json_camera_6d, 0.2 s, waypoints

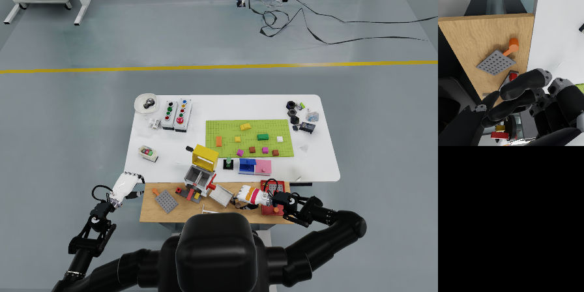R 90 288 1088, -56 75 36, -80 -59 -1, 27, tips -71 112 181, -80 168 200, -69 120 145, -87 120 134, -108 124 126. L -356 193 1064, 55 30 78, 2 -94 35, 34, tips -1 138 172, 4 196 183, 17 143 132, 32 153 122, 53 161 116. Camera 1193, 0 -45 -89
{"right": {"position": [0.090, 0.288, 1.088], "rotation": [-0.210, 0.295, -0.932, -0.805, -0.593, -0.006], "gripper": 0.027, "thumb": [-0.071, 0.112, 0.181], "index": [-0.080, 0.168, 0.200], "middle": [-0.069, 0.120, 0.145], "ring": [-0.087, 0.120, 0.134], "little": [-0.108, 0.124, 0.126]}, "left": {"position": [-0.356, 0.193, 1.064], "rotation": [-0.834, 0.179, 0.522, 0.015, -0.938, 0.346], "gripper": 0.034, "thumb": [-0.001, 0.138, 0.172], "index": [0.004, 0.196, 0.183], "middle": [0.017, 0.143, 0.132], "ring": [0.032, 0.153, 0.122], "little": [0.053, 0.161, 0.116]}}

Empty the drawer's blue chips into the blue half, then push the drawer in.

{"right": {"position": [0.089, 0.286, 1.089], "rotation": [-0.210, 0.298, -0.931, -0.805, -0.594, -0.009], "gripper": 0.006, "thumb": [-0.071, 0.112, 0.181], "index": [-0.080, 0.168, 0.200], "middle": [-0.069, 0.120, 0.145], "ring": [-0.087, 0.120, 0.134], "little": [-0.108, 0.124, 0.126]}, "left": {"position": [-0.356, 0.193, 1.064], "rotation": [-0.834, 0.179, 0.522, 0.015, -0.938, 0.346], "gripper": 0.038, "thumb": [-0.001, 0.139, 0.171], "index": [0.004, 0.196, 0.183], "middle": [0.017, 0.143, 0.132], "ring": [0.032, 0.153, 0.122], "little": [0.053, 0.161, 0.116]}}
